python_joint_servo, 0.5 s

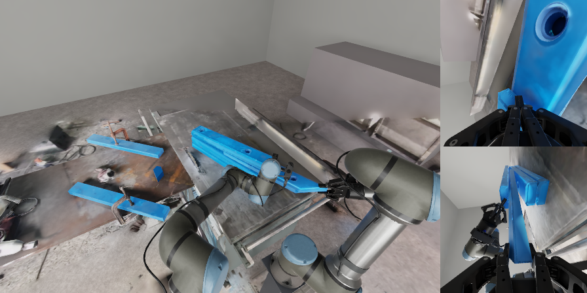R joints -163 -115 -104 -132 143 -75, 176 -681 184, 61 79 -12, -17 -2 -98, 35. L joints -152 -151 -41 -31 101 81, 398 -563 194, 48 -57 -67, -44 51 -74, 0. Camera -154 29 993, 67 -33 -66, -44 -90 0
right.servo_j([-2.851, -1.999, -1.810, -2.306, 2.492, -1.309])
right.gripper.move(0.035)
left.servo_j([-2.654, -2.629, -0.710, -0.541, 1.757, 1.421])
left.gripper.move(0.000)

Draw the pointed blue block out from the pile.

right.servo_j([-2.886, -2.037, -1.793, -2.314, 2.459, -1.344])
right.gripper.move(0.004)
left.servo_j([-2.655, -2.633, -0.717, -0.529, 1.758, 1.420])
